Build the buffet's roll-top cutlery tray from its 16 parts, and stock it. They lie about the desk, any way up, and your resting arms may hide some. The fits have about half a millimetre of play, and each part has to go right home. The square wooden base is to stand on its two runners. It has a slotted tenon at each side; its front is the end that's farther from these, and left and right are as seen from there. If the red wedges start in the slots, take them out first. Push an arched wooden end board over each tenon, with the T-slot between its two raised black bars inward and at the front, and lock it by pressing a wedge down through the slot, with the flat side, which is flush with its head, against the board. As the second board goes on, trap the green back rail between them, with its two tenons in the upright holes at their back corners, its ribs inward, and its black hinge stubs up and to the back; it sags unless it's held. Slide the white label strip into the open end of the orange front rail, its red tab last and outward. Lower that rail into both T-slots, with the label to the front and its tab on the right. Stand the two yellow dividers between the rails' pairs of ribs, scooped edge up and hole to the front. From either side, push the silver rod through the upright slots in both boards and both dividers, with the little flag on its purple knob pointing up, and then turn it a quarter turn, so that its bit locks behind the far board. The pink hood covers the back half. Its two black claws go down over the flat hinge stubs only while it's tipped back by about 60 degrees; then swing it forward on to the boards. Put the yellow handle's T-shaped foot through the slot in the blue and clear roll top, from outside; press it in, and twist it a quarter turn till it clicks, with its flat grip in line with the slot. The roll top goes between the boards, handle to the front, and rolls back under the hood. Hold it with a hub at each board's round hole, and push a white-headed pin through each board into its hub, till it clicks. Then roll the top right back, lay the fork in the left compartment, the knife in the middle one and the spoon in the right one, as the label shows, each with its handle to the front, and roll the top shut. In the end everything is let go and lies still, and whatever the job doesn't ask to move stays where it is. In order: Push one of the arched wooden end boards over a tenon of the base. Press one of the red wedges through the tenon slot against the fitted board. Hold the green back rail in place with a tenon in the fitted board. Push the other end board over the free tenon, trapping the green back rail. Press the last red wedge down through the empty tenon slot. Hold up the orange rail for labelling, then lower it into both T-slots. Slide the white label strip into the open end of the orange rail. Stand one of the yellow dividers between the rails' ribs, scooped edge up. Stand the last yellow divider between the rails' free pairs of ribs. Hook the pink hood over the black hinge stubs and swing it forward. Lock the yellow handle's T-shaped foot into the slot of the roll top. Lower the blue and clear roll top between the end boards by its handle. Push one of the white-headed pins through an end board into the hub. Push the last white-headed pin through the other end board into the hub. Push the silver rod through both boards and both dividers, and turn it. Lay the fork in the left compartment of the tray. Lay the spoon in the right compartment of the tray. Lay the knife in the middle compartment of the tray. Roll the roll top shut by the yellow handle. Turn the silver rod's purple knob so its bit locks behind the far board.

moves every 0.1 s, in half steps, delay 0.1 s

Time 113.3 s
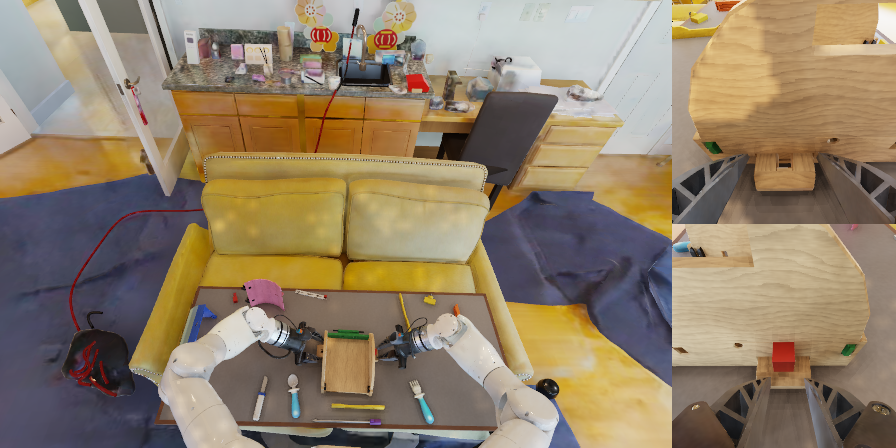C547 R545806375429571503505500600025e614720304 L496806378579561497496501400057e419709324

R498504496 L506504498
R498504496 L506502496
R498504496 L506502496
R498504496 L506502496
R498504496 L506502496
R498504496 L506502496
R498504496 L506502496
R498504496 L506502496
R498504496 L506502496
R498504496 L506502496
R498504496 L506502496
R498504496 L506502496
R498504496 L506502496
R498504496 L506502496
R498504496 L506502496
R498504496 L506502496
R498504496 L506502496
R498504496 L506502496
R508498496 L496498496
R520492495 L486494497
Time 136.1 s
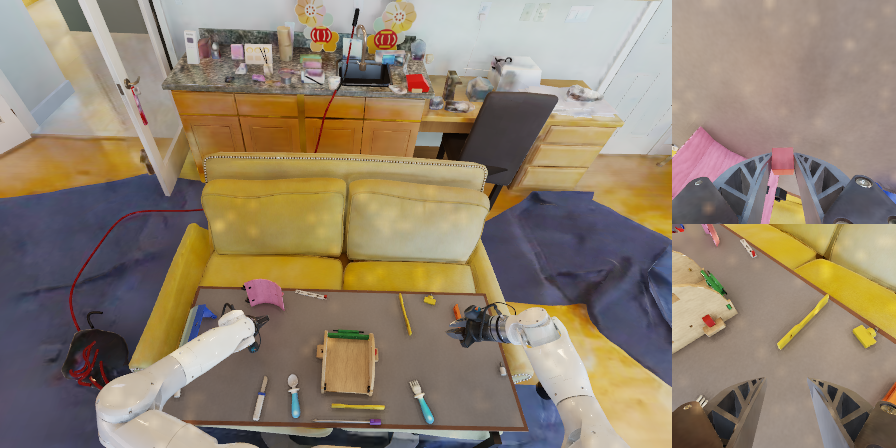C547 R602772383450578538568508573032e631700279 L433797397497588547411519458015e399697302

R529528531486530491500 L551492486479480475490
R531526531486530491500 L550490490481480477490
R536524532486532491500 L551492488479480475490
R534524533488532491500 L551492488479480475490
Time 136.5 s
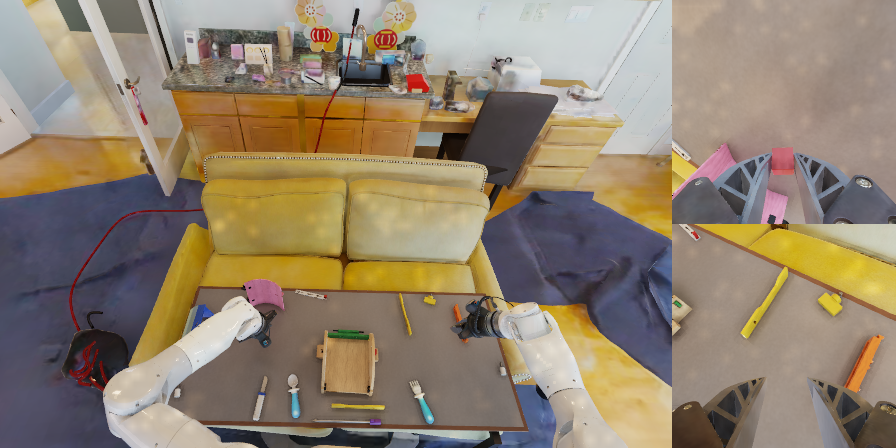C547 R609778388465585539584510554032e630702283 L444796393508594532423526441015e401697306

R534524535488532491500 L549492488479478477490e513514517
R536526532486532491500 L551494486479478477490e513518515
R534526533486532491500 L553494486479478475490
R536526532487532489500 L551494486479478475490
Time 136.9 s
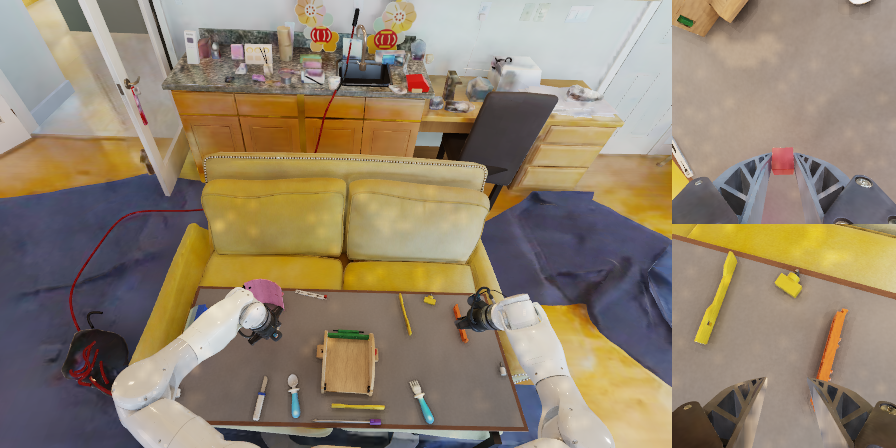C547 R617784394481592535594507532032e626705292 L455794390521596519439528426015e403699310

R534528533487532489500 L549496486479478475490
R533530531486532491500 L549496484477480475490
R535542528485526489500 L549496484477480475490
R535554528490522490500 L549496486477478475490
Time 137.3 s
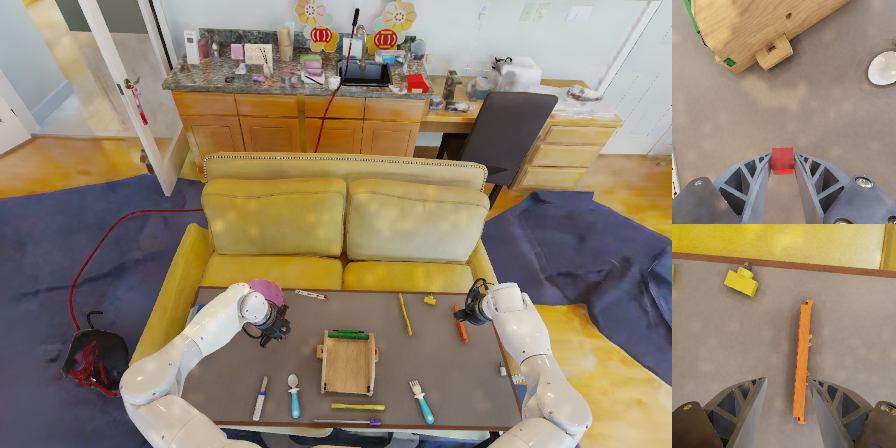C547 R623791401494595529600503509032e620704303 L466792386537593508456525414015e405700312

R519538515494514494500 L528500491487486487490
R510516502498506498500 L530500491487486487490
Re498486504 L545496484481482479490
Re500482506 L551498482477480475490
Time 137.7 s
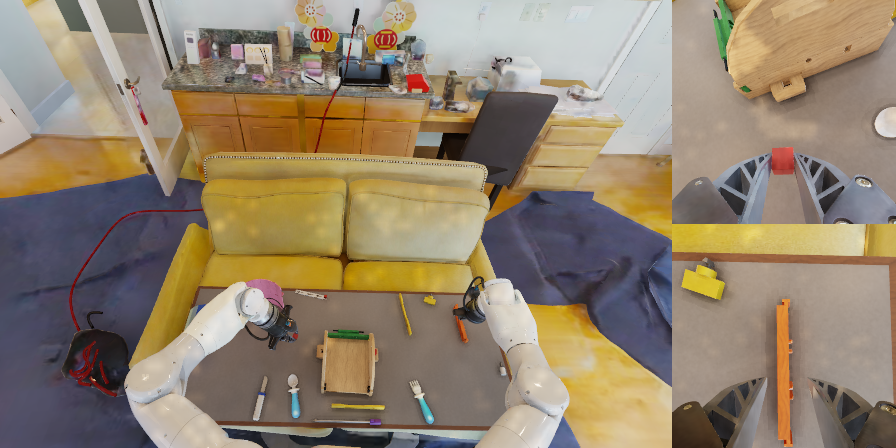C547 R626796404499596526600500501032e615705310 L474791383549587502470519407015e407702313

R508498498 L549498484477478475490
L549502484477478475490
L547504486479480477490
L530504491487488487490
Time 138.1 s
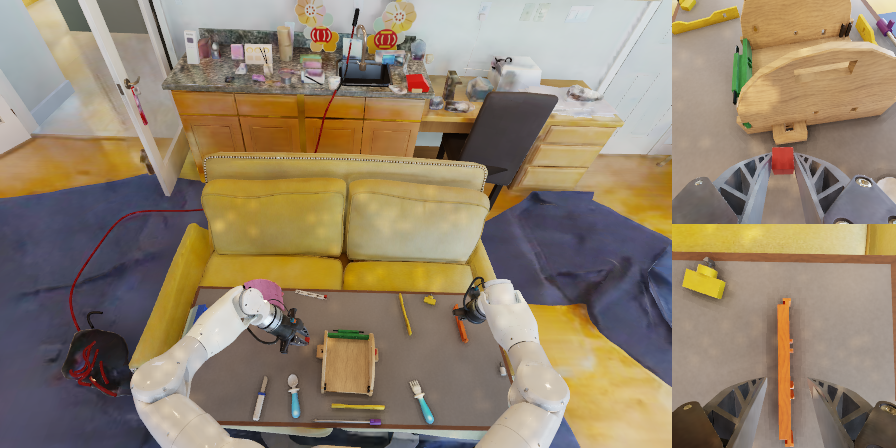C547 R626796404500597526600500501032e615703311 L484790380564577497487507401015e408706314

L524510495494494494490
Re496482508 L526512497494496496490
Re496480508 L526514495494496496490e508522502
R504500498 L518512497496496496490e506520500
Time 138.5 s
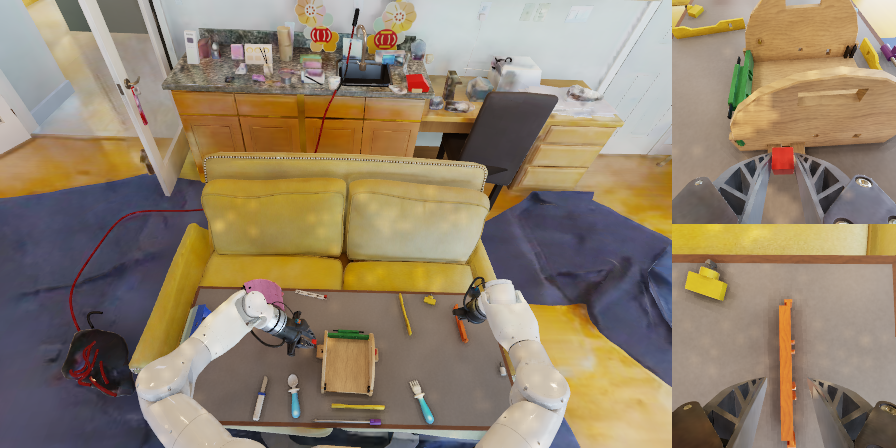C547 R626796404499596527600501501032e615701311 L489792379568573496492503400015e409709315

L516510497
R496500502 L516508499498498496490
L516510497
L514510497498496498490
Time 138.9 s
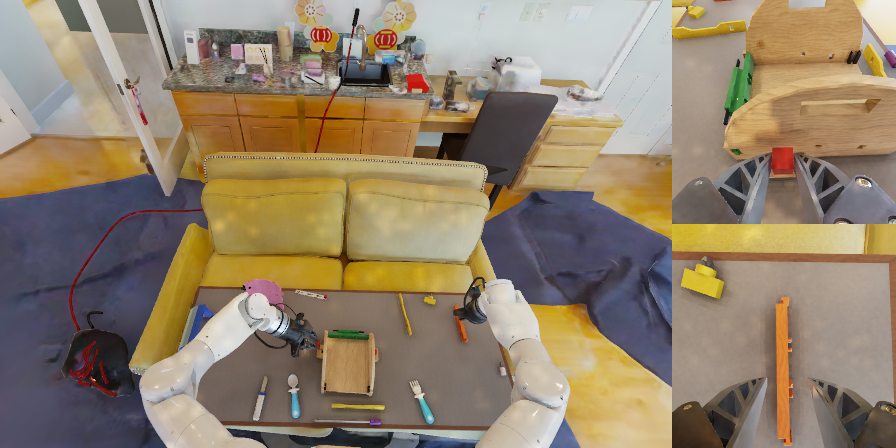C547 R627796404500596526600500501032e615700312 L492793378570571496493501400015e410711315

Re494484508 L514508497
Re494484508 L510506496
L506502496
L502502498
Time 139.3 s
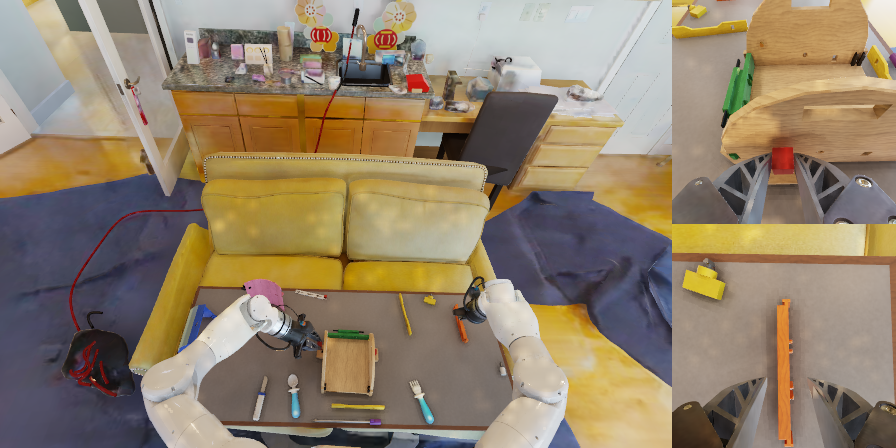C547 R627796404500596526600500501032e614698312 L494795378570571497495501400015e411712315

hold
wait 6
L504504500
L506508498
L506512498
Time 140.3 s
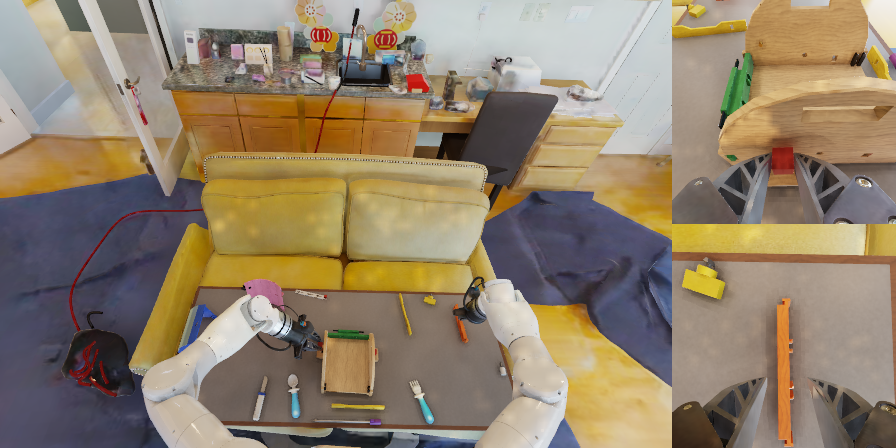C547 R627796404500596526600500501032e614698312 L495795378570571497495500400015e411712315

L504512498
L502512500
Re494486508 L502508500
Re492484508 L502510500
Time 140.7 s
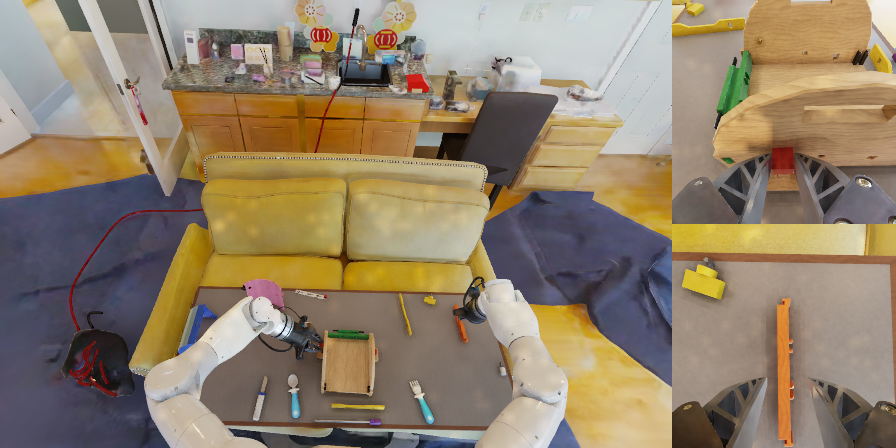C547 R626796404499596526600501501032e614698313 L496797378571571497495500400015e411713316

R506500498 L500512500
R502524504 L500514498
R497546512498498500500 L500514498
R498556504 L500514498
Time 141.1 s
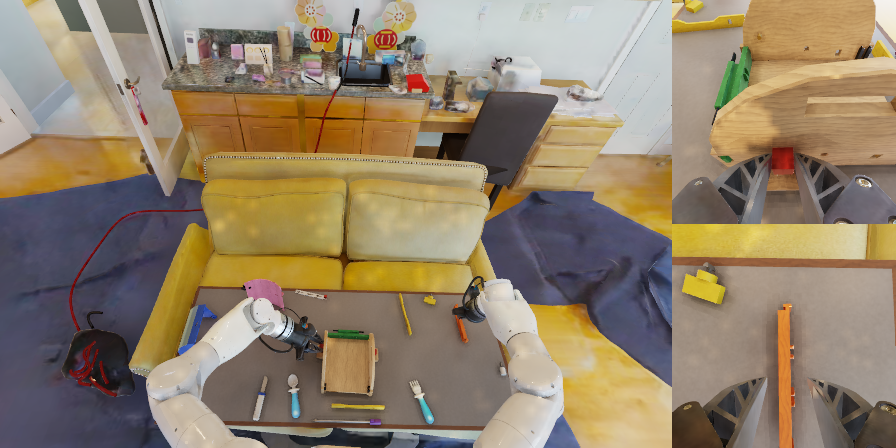C547 R626798406499596527600501502032e612698315 L496799378571571497495500400015e412714316

R508548504 L500514498
R510534502 L500514498
R506524500 L500516500
R506514498 L500516500
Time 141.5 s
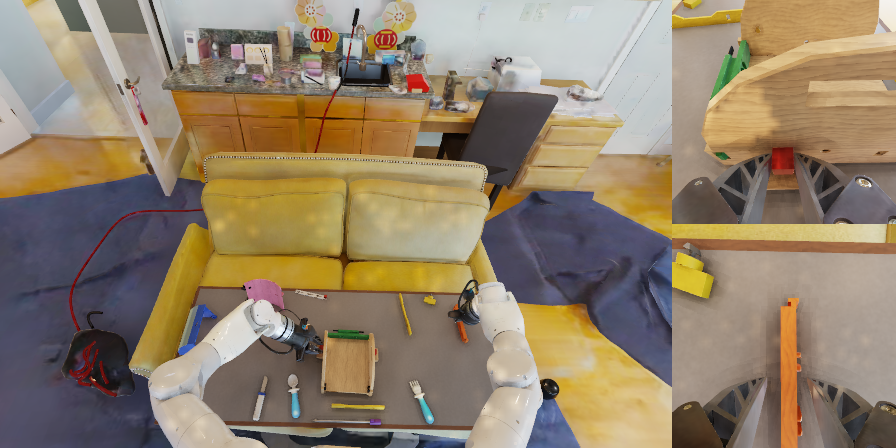C547 R626806407499597526600501502032e605704320 L496801378571571497495500400015e413715316

R504512496 L500518498
R502508496500500498468 L500512498
R502506496500498498468 L498510498
R500502498500500500482e496498504 L498510498
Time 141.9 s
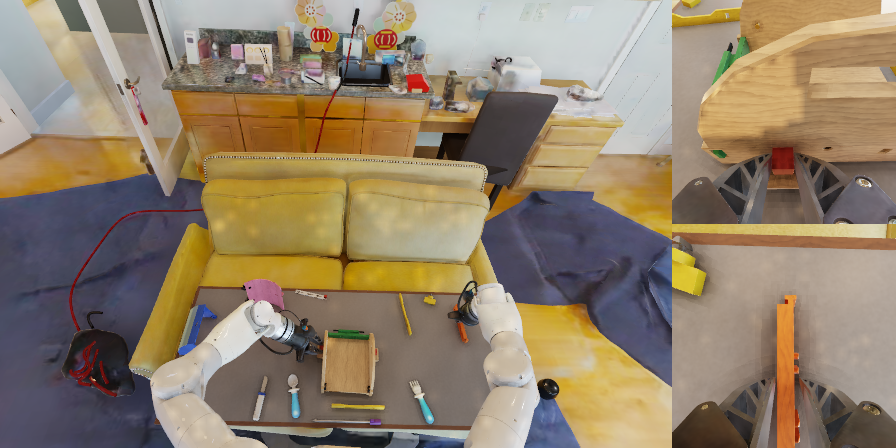C547 R626808407500597526600500502015e604705320 L496802378571570497495501400015e413715316

R502500498500500500489 L498510498
R504500498498500500489 L498510498
R502502498498500500489 L498510498
R504484498 L498510498
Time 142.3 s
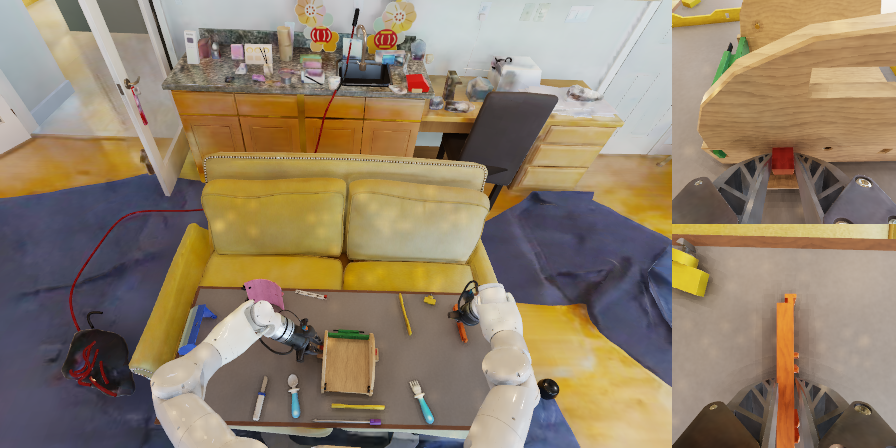C547 R626807407499597526600501502012e604704321 L496802378571570497495501400015e413715316

R504472494 L498510498
R504472500 L498510498
R502478498 L498510498
R500480498 L498510498
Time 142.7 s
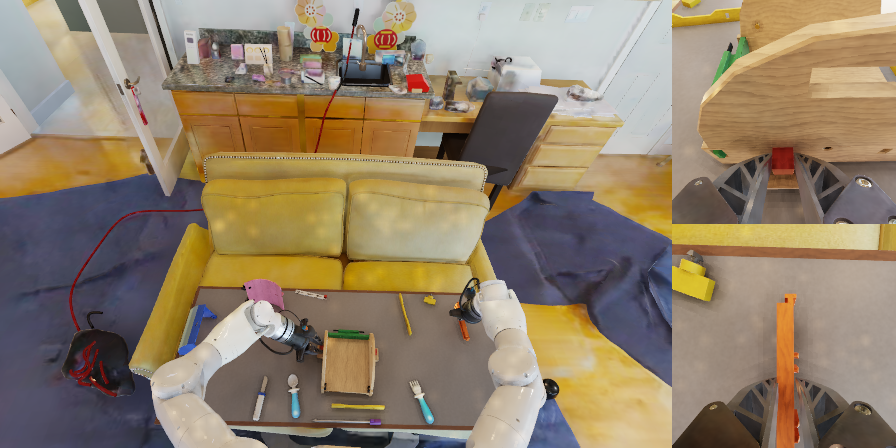C547 R626803407499597525600500503012e606701320 L496802378571570497495501400015e413715316

R502478500 L498510498
R500482500 L498510498
R502484498 L498510498
R502484498 L498510498
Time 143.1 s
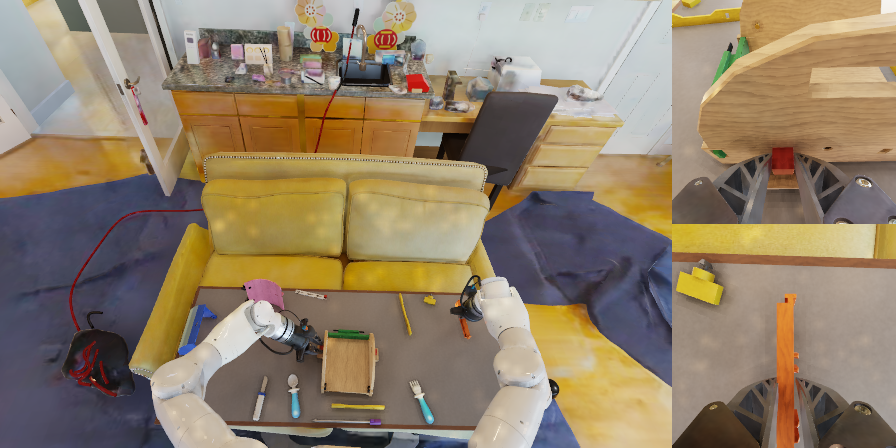C547 R626799407499597525600500503012e608698319 L496802378571570497495501400015e413715316

R502486498 L498510498
R500486500 L498510498
R502492500e500484502 L498510498
R502496500e498488502 L498510498
